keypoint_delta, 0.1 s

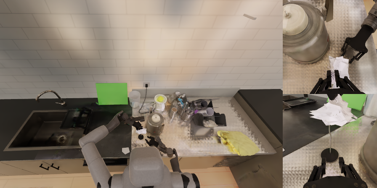R 78 1184 506, -77 21 60, 62 -1 79, 30. L 21 1067 564, 67 74 3, 4 0 -100, 9. Camera 1247, 1 72 69, 100 -2 0

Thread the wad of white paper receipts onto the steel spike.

R477514519497498496502498503 L500500500499500509500500492
